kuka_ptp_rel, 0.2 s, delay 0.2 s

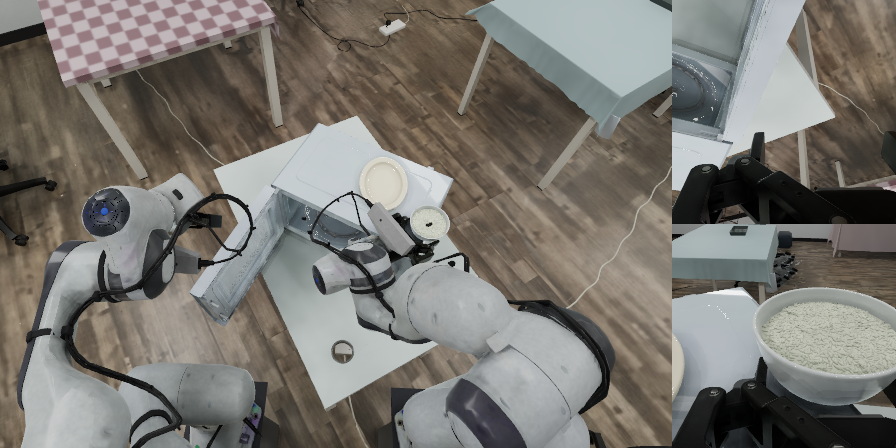R joints 22 -13 17 -155 -76 104 -41, 426 -235 270, 57 -78 -27, -81 -59 1, 83. L joints 1 -62 8 -160 4 126 5, 354 318 393, 48 -2 -88, 3 100 0, 88. Camera -95 -8 1177, 50 1 -86, 4 -100 2

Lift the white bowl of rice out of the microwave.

R: PTP_REL {A1 -0.03, A2 -0.14, A3 -0.02, A4 -0.06, A5 0.00, A6 0.04, A7 -0.08}
R: GRIP(42.6)
